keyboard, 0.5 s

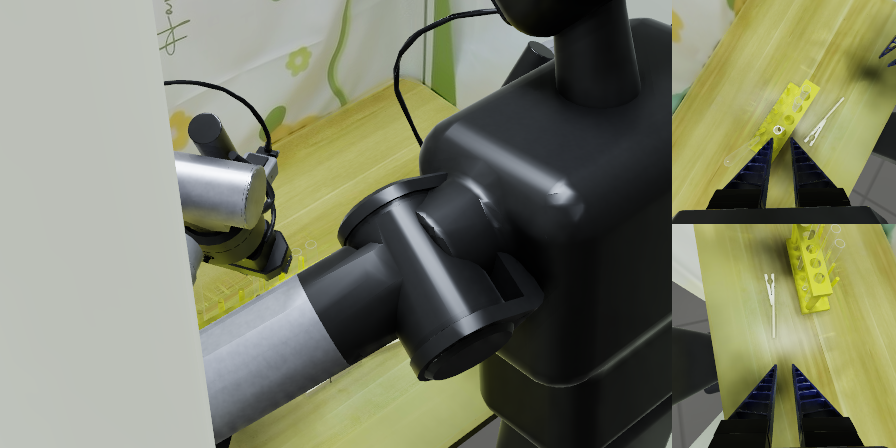R 151 1081 989, -47 87 -18, -45 -5 89, 23. L -99 1036 920, 16 89 44, 94 -1 -34, 27. Camera 1198, 0 72 70, 100 0 0

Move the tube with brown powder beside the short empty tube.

L> a6 s3
